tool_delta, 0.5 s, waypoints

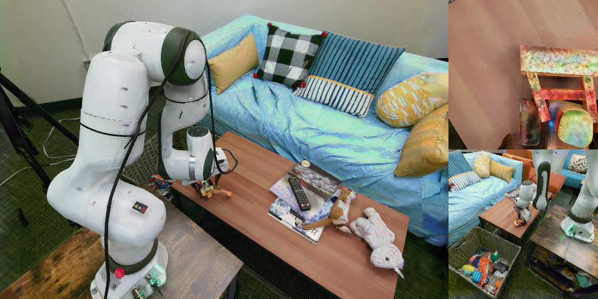R -74 882 578, 0 100 0, 92 0 40, 84. Camera 903, 0 74 67, 100 0 0

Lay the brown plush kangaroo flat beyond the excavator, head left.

R491507408500500509502
